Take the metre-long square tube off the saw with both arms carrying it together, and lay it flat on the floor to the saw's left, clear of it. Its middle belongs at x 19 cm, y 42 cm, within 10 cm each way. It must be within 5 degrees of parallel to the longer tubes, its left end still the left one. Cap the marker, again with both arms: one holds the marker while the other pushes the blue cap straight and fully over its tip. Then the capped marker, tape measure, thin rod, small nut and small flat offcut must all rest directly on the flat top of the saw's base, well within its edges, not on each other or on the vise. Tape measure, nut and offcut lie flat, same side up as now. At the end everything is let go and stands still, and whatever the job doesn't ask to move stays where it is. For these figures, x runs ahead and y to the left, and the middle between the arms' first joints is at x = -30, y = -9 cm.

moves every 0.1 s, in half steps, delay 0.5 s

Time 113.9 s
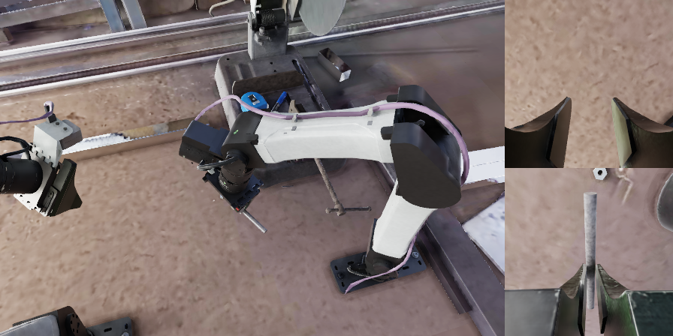C557 R491664335483597518571500571010 L411643328533583545581499442044

R496502501
R498502501
R496502501
R498502501
R498502501
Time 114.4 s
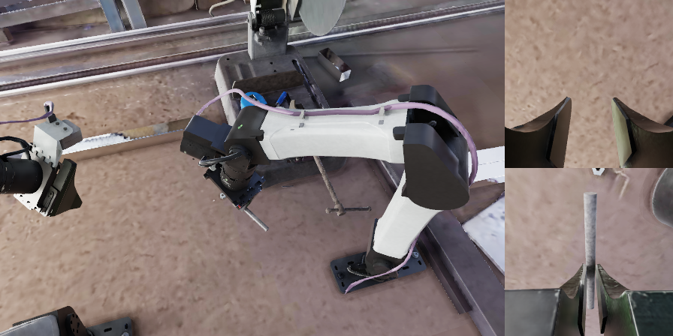C557 R493662334484597517571499571010 L411643328533583545581499442044

R498502501
R498502501
R498502501
R501490504500504500491
R502478507501508498491
R511456522500518492491
R524440533500526485491
R542446553500538477491
R558462563499544471491
R561486549498538468491
R566496555500538467491
R564498563502540468491
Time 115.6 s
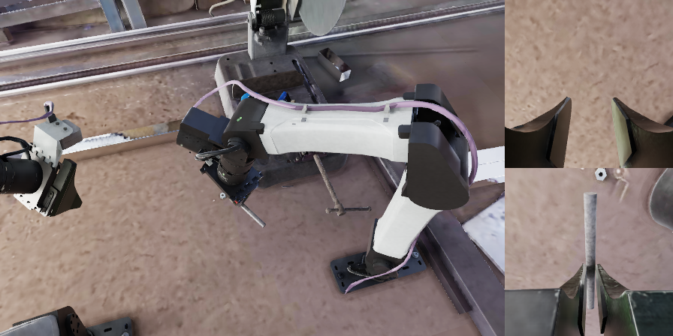C557 R490655337481597518572501569010 L411643328533583545581499442044

R556498561504536470491
R558500569508538471491
R562502570508538469491
R560502563508536471491
R563508573508536471491
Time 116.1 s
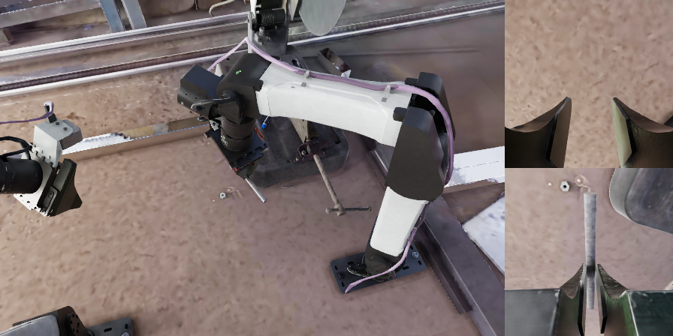C557 R496648348494598519585495553010 L411643328533583545581499442044

R565512573508536471491
R563514575510534472491
R564520577510534472491
R567524576510534472491
R565526575510532472491
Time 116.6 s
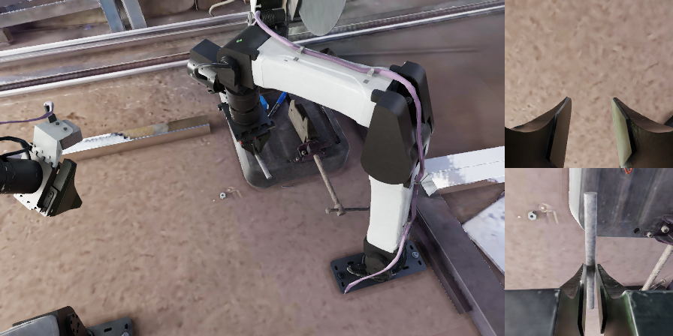C557 R502646362507597522593486534010 L411643328533583545581499442044

R564536569509530473491
R559542557509524473491
R549538542508520477491
R537542533509514482491
R528546526508510486491
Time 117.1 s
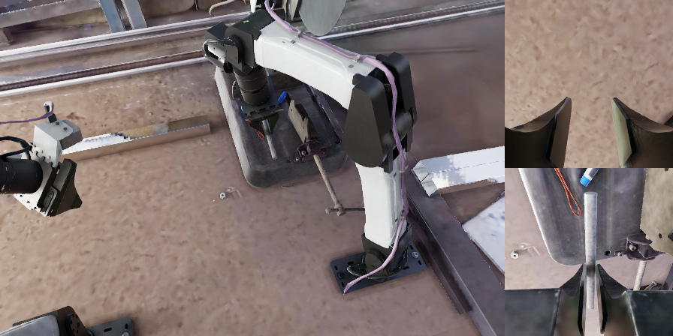C557 R510649377519595524596477515010 L411643328533583545581499442044

R526550519506508487491
R527550514504508486491
R528546512504508486491
R526544511504506486491
R528544510502506486491
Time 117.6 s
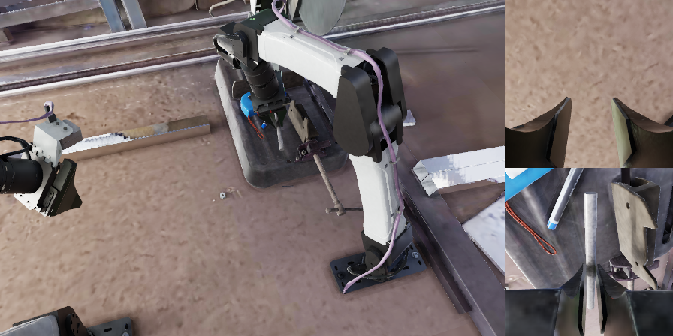C557 R515653385526593525596471506010 L411643328533583545581499442044

R529544508502506486491
R529538508502506486491
R528536505502506484491
R528534505502506486491
R528532503500506484491
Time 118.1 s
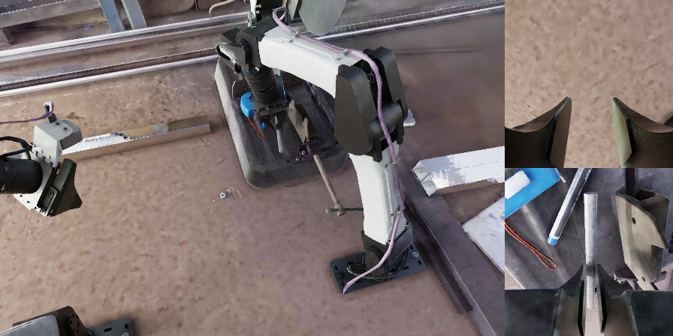C557 R516658386526593525596472505010 L411643328533583545581499442044

R529530501500504484491
R529528501500504485491
R527526501500504485491
R529524501500506485491
R525520500500504485491
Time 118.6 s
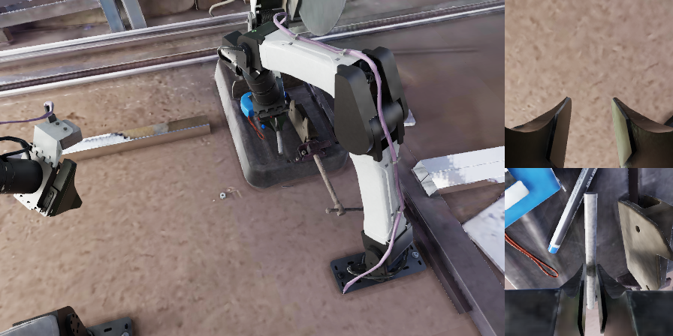C557 R516660387526593526596472504010 L411643328533583545581499442044

R516514500501504490491
R508506500502502494491
R504502499
R504502499
R504502499
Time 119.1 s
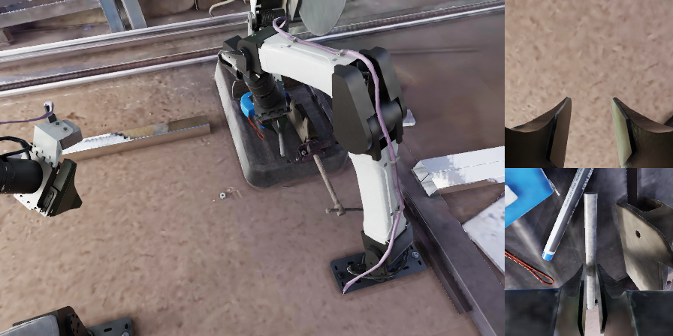C557 R518662387531592525595468504010 L411643328533583545581499442044

R504502499
R502502499
R502502499
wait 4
R502502499500500500514
R502502499498500499513
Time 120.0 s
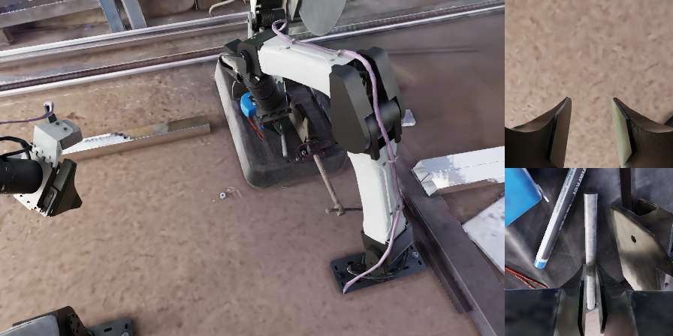C557 R519663387532591526594466503010 L411643328533583545581499442044

R501502498498500499511
R493506496
R492506498497500505500
R492506498
R492500500498500506500
R489492501498500506500
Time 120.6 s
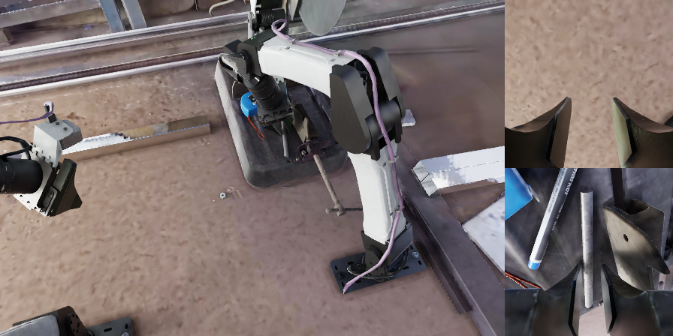C557 R520662387535590526593463502021 L411643328533583545581499442044

R489470503500500506500
R486448505500500508500
R483426502502500509500
R483408495500500508500
R472416466498498508500
R460428440497496510500
R467452437494496507500
R455456428499494512500
